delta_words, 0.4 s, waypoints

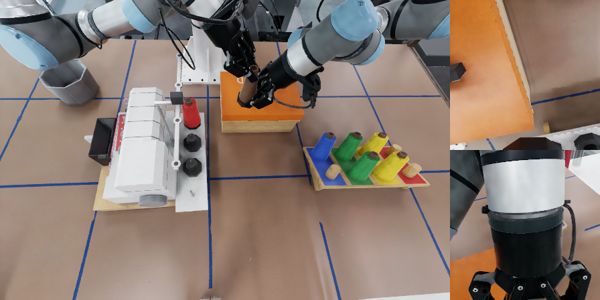R 95 363 394, 64 74 -20, -31 1 -95, 31. L 101 458 394, -49 87 11, -22 0 -98, 60. Camera 705, 4 91 42, 100 -5 0

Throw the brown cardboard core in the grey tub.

R up 30 tipaway 0 close 31 L away 1 tipaway 0 close 40
